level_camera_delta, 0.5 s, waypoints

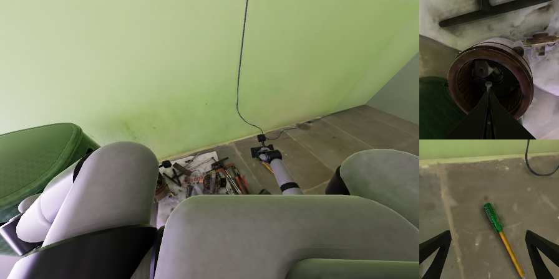R 345 630 519, 13 68 73, 98 -22 3, 89. L -326 673 322, -11 99 0, 66 7 -74, 2. Base. Camera 816, 0 71 70, 100 0 0

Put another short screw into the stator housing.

L473535498496506503498 B500500500
